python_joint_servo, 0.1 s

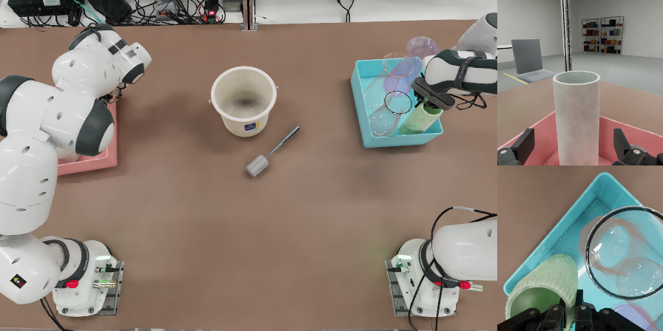R joints -4 -1 0 -140 2 140 -141, 484 -556 163, 1 1 -100, 70 71 2, 9. L joints -39 48 31 -98 23 78 -144, 436 612 157, -64 74 -20, 76 65 0, 86. Camera -62 -14 1057, 35 2 -94, 0 -100 -2
right.servo_j([-0.074, -0.019, -0.002, -2.442, 0.038, 2.438, -2.453])
right.gripper.move(0.009)
left.servo_j([-0.689, 0.836, 0.533, -1.705, 0.408, 1.356, -2.512])
left.gripper.move(0.086)

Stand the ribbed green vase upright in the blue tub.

right.servo_j([-0.072, -0.009, -0.002, -2.426, 0.054, 2.429, -2.452])
right.gripper.move(0.000)
left.servo_j([-0.689, 0.836, 0.532, -1.705, 0.408, 1.356, -2.512])
